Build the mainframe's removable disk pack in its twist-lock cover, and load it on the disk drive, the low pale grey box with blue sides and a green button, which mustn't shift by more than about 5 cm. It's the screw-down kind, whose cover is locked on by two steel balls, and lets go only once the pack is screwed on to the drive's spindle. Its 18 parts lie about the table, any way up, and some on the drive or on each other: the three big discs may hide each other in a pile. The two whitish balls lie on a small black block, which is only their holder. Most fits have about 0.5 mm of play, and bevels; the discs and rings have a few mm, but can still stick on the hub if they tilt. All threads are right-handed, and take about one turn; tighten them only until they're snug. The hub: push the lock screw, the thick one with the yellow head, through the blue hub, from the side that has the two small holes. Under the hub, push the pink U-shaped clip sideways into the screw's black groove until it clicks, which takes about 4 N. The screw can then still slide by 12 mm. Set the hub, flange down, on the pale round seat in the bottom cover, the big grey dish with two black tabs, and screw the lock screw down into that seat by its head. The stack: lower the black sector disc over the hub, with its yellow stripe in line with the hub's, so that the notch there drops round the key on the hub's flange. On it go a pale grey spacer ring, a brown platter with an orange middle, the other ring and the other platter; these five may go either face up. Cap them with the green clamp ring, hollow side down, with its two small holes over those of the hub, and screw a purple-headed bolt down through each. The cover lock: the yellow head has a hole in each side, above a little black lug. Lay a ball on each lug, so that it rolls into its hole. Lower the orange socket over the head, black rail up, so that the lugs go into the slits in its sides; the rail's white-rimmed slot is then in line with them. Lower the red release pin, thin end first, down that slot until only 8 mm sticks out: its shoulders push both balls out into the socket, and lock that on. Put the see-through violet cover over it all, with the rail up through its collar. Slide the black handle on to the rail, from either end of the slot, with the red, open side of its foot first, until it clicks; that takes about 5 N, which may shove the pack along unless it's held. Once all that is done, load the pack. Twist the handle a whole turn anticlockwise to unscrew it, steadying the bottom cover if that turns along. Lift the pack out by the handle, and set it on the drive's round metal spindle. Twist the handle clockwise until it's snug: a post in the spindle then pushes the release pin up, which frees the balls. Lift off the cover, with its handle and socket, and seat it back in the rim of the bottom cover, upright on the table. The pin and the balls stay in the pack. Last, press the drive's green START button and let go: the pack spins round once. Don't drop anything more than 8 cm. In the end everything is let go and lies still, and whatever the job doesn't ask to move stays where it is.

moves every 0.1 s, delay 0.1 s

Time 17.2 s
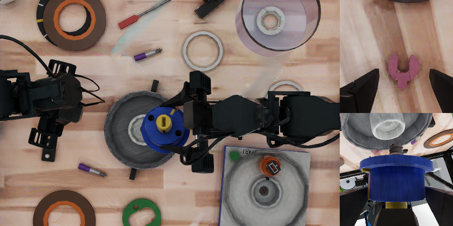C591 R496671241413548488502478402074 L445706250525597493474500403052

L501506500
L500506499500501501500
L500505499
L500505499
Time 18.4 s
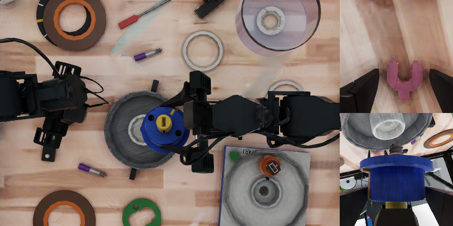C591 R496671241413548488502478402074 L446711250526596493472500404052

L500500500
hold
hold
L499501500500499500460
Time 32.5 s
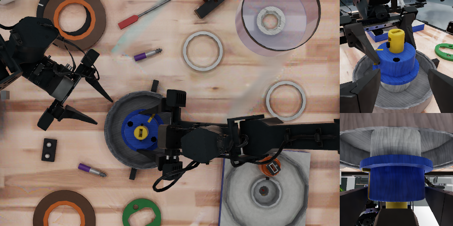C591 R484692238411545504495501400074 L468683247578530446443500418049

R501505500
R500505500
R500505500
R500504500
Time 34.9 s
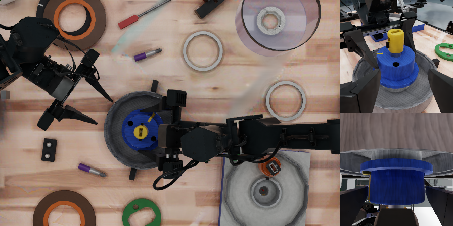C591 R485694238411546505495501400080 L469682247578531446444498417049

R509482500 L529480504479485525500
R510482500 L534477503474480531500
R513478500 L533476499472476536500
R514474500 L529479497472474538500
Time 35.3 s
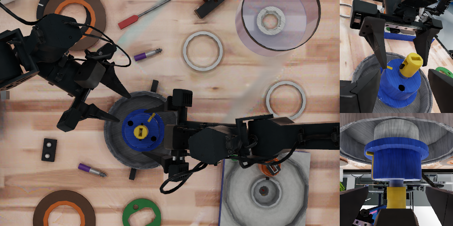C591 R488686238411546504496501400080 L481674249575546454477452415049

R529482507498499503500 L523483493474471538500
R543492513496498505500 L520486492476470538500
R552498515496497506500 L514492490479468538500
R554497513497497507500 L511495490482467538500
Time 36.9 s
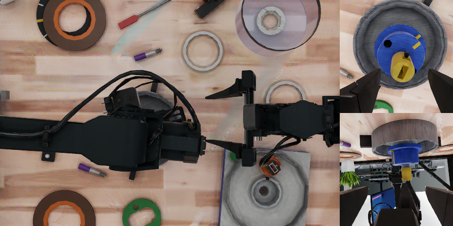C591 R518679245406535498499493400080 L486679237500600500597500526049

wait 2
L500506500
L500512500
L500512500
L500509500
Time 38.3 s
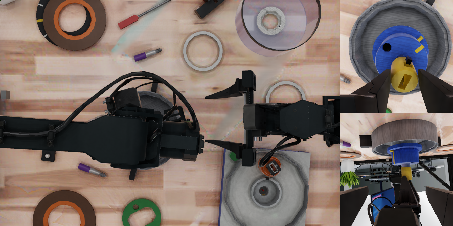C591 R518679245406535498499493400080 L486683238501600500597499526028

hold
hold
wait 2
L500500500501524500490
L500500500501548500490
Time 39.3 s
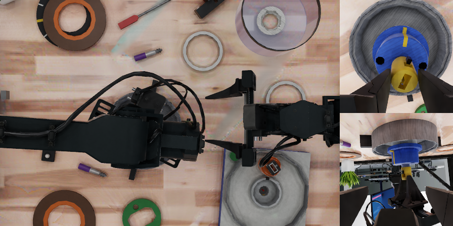C591 R518679245406535498499493400080 L486683237501600500579499438028

L499502501502559501490
L500501501501559500490
L500501500502559500490
L500501501502559500490
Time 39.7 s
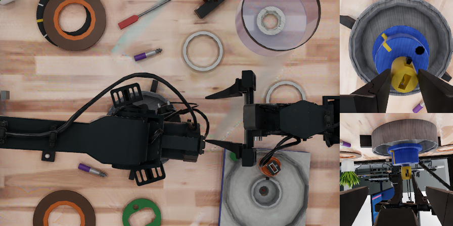C591 R518679245406535498499493400080 L486684237501600500507499400028

L500500501502559500490
L500500501502559500490
L500500501502559500490
L500501501502559500490
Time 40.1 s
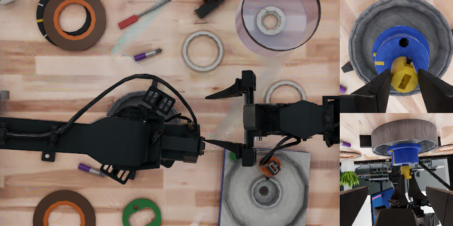C591 R518679245406535498499493400080 L486684237500600500431500427028

L500500501502559500490
L500500501502558500490
L501500501502558500490
L500500500502559500490
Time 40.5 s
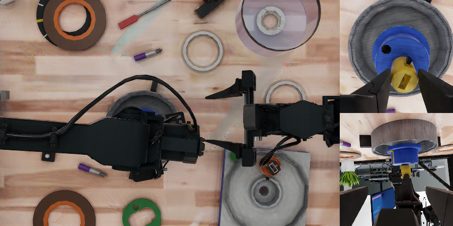C591 R518679245406535498499493400080 L486684238500600500400500501028

L500500501502559499490
L500501501502559500490
L501501500501559500490
L501499500501559499490
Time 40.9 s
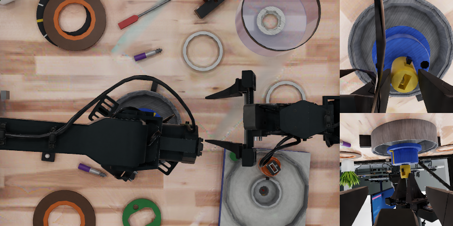C591 R518679245406535498499493400080 L486685238500600501433500574028

L500501501502559499490
L500502501502559500490
L500500501501535500490
L501499500500511500490
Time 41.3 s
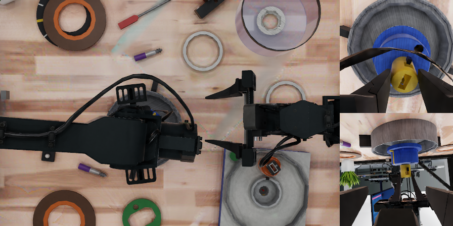C591 R518679245406535498499493400080 L486685238500600501501499600028

hold
hold
L500500500
hold
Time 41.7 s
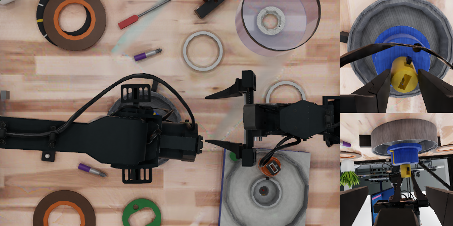C591 R518679245406535498499493400080 L486685238500600500498500600028

hold
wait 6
L500500500500500501517
L500500501500500500517
L500500500500500500515
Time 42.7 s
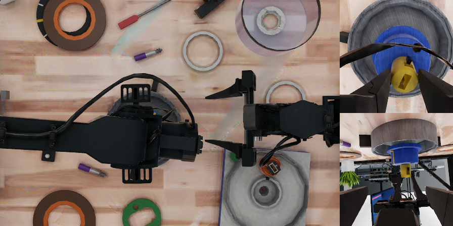C591 R518679245406535498499493400080 L486685238500600500498500600041

hold
hold
hold
hold
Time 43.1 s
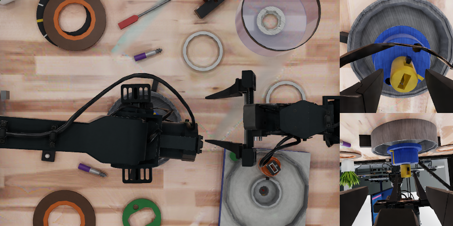C591 R518679245406535498499493400080 L486685238500600500499500600043

L501500500499453500500
L500500500498405500500
L500500500497380500500
L500501500497382500500
L501500500497383500500
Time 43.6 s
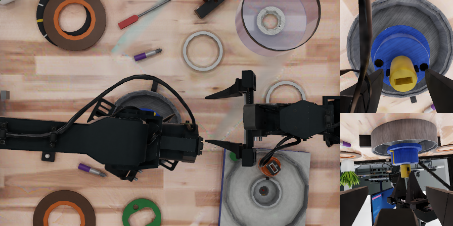C591 R518679245406535498499493400080 L486685238500600501401500511043

L500500500497382501500
L500500500497382501500
L500500500497382500500
L500500500498382500500
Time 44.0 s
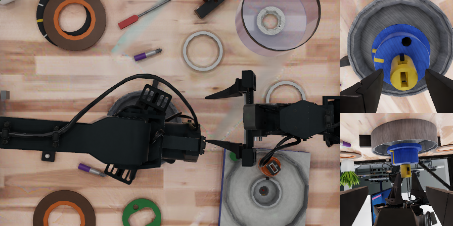C591 R518679245406535498499493400080 L485685238500600500497500400043

L499501500497382501500
L500500500497382500500
L500501500497382500500
L500500501498381501500
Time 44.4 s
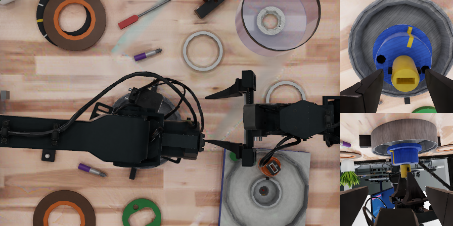C591 R518679245406535498499493400080 L486685237500600500600500505043

L499500500497382500500
L499500500498429500500
L499501500499477501500
L500499500500502500460
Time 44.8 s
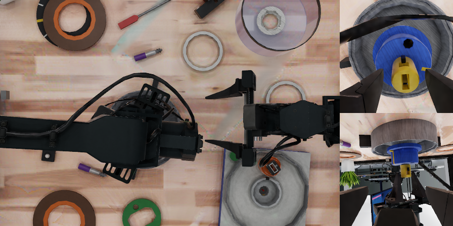C591 R518679245406535498499493400080 L486685238500600500547500588043

L500499500500501500460
L500500500500500500469
L500500500500500500473
L500500500500500500473
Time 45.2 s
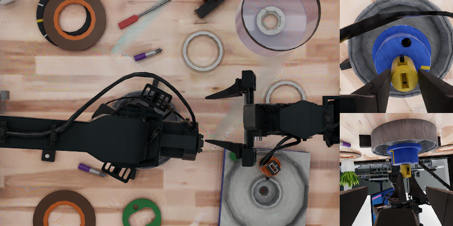C591 R518679245406535498499493400080 L486685238500600500547500588028

L500500500500500500473
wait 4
L500500500501520500490
L500502500501540500490
L500503501501551500490
L500503500501551500490
L500502500501550500490
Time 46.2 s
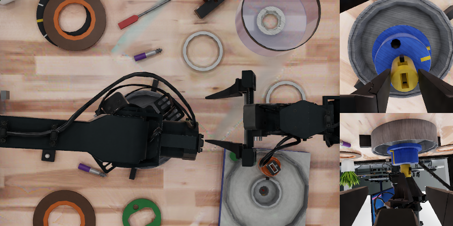C591 R518679245406535498499493400080 L486685238500600500589500545028

L499502500501550500490
L500501500501538500490
L500501500501527500490
L500501500501521500490
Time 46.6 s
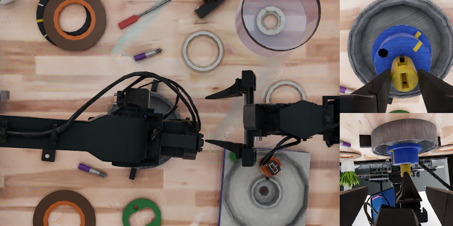C591 R518679245406535498499493400080 L486686237500600500600500492028

L500502500501521500490
L500502500500521501490
L500502500500521501490
L500501500500522500490
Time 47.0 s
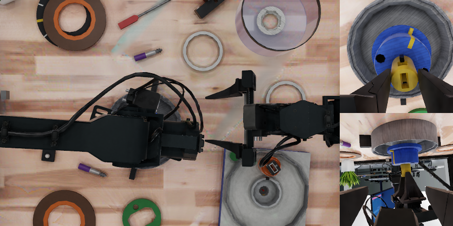C591 R518679245406535498499493400080 L486686238500600500593500463028

L500501500501522500490
L500501500501521500490
L500501500501521500490
L499502500500521501490
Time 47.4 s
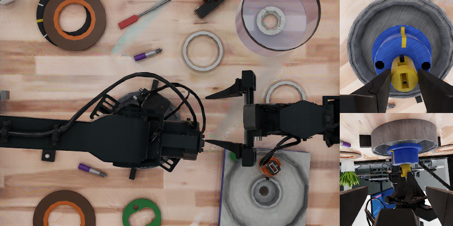C591 R518679245406535498499493400080 L486686238500600500578500438028

L500500500500500500490
L500500500500500500490
hold
L500501500500505500490
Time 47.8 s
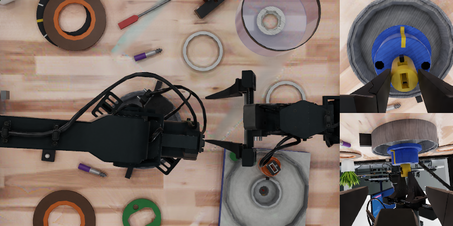C591 R518679245406535498499493400080 L486686237500600500575500434028

hold
hold
L499501500500515501490
L500501500501531501490
L500501500501540500490
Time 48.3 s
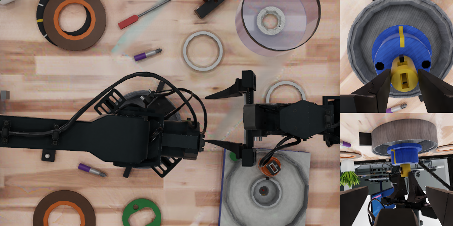C591 R518679245406535498499493400080 L486686238500600500558500419028

L500500500501540500490
L499501500501540500490
L500501500501540500490
L500501500501540500490
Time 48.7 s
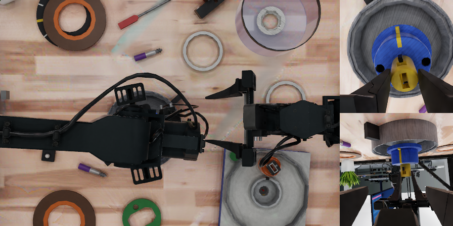C591 R518679245406535498499493400080 L485686238500600500506500400028

L500501500501540500490
L500501500501539500490
L499501500501539500490
L500501499501540500490
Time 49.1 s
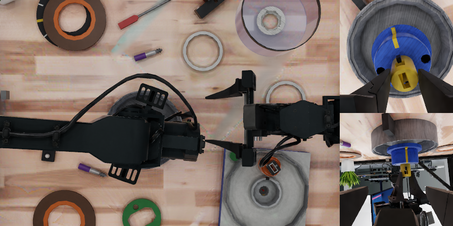C591 R518679245406535498499493400080 L485686238500600500453500411028

L500501500501540500490
L500501500501540500490
L499501500501540501490
L500500500501540500490
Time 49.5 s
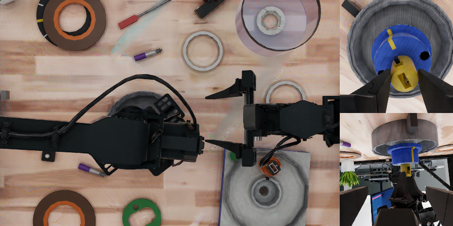C591 R518679245406535498499493400080 L486686238500600500414500450028

L500501500501540500490
L500500500501539500490
L500501500501539500490
L500501500501524500490
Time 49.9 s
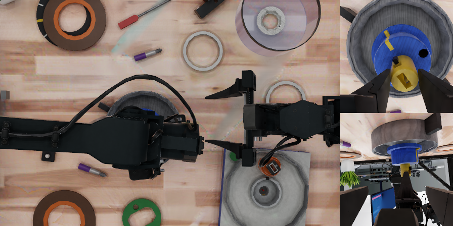C591 R518679245406535498499493400080 L486686238500600500400500502028

L500500500500508500490
hold
hold
hold
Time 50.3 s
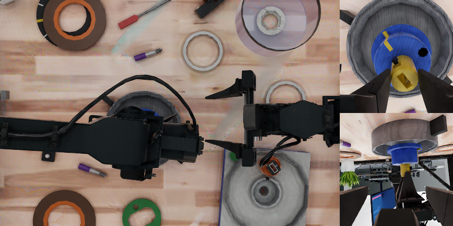C591 R518679245406535498499493400080 L486686238500600500401500510028

L500500500501514500490
L500500500501528500490
L500500500500522500490
L500500500500508500490
hold
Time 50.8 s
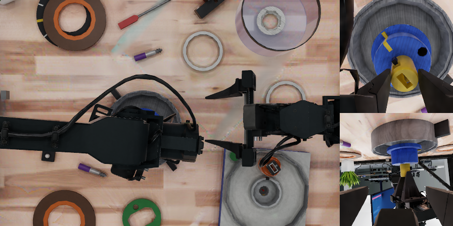C591 R518679245406535498499493400080 L486686238500600500406500535028

hold
L500500500500500500516
L500500499500500500516
L500500500500500500514
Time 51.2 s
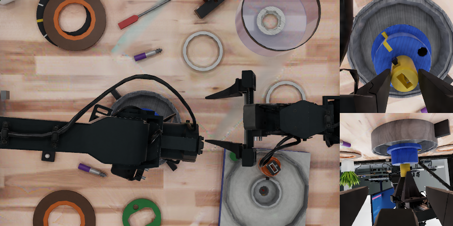C591 R518679245406535498499493400080 L486686238500600500406500534040

hold
hold
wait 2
L500492500
L500483500
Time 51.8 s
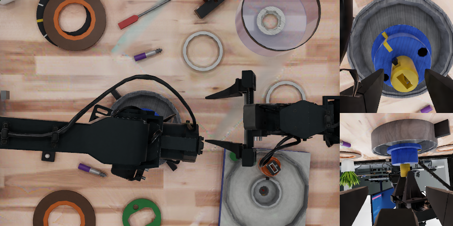C591 R518679245406535498499493400080 L486685238500600500406500534042

L499477508500499500500
L499476517500497500500
L500496537500494500500
L499516551500493500500
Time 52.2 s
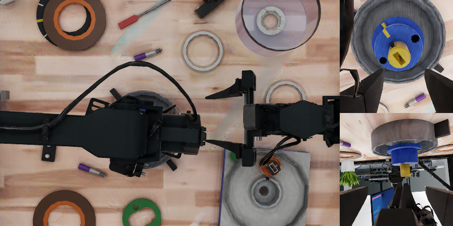C591 R518679245406535498499493400080 L485678245500600500405499530042

L494530559500492500505
L490531558500492500505
L484529557500492500505
L481526558501492499500
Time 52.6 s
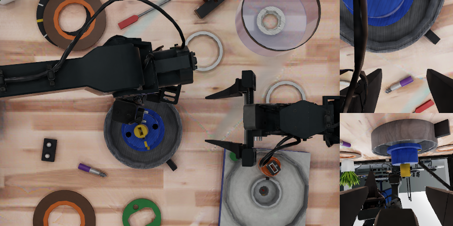C591 R518679245406535498499493400080 L481690268499600500402499519047

L475525557500492500500
L471524555500491500500
L467521551500491500500
L464521547500492500500
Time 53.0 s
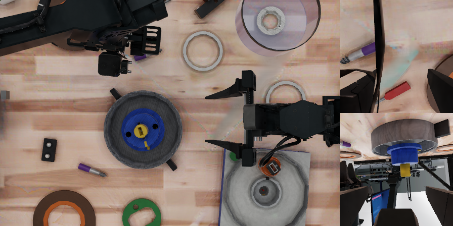C591 R518679245406535498499493400080 L469700290499600500400499506048

L469516537501494499500
L473513529500494499500
L486506515500497499500
L495502504
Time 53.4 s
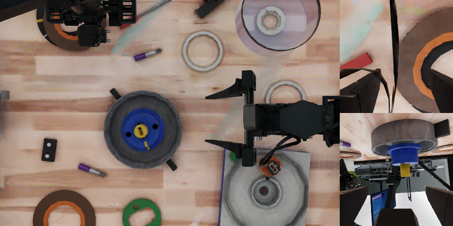C591 R518679245406535498499493400080 L458705302500600500400500498048

hold
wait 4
L500501501
L500504501
L501505500
